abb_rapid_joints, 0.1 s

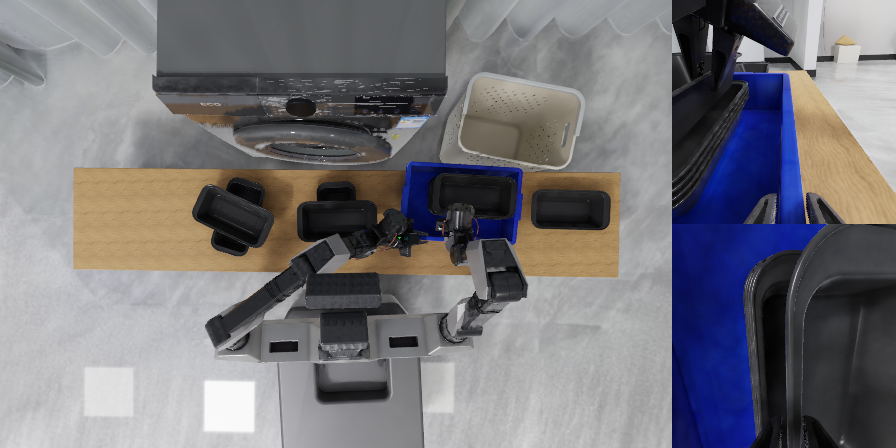R joints 4 96 -21 -32 -24 -82, 295 -386 433, 39 -38 -84, 89 -9 46, 8. L joints -61 158 -116 -12 -20 39, 227 -269 388, -9 -86 -50, -99 11 -1, 13. Camera 298 -15 1600, -1 2 -100, -4 -100 -2
T_ROB_R: MoveAbsJ [3.7,96.1,-21.2,-31.9,-23.5,-82.1], vmax, fine, tool0;
T_ROB_R: g_MoveTo 7.5;
T_ROB_L: MoveAbsJ [-60.8,157.9,-115.6,-12.0,-19.7,38.8], vmax, fine, tool0;
T_ROB_L: g_MoveTo 12.7;

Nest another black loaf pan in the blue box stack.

T_ROB_R: MoveAbsJ [4.0,103.4,-18.6,-40.2,-24.1,-81.9], vmax, fine, tool0;
T_ROB_R: g_MoveTo 0.0;
T_ROB_L: MoveAbsJ [-60.9,158.1,-115.7,-11.7,-19.5,38.8], vmax, fine, tool0;
T_ROB_L: g_MoveTo 0.0;
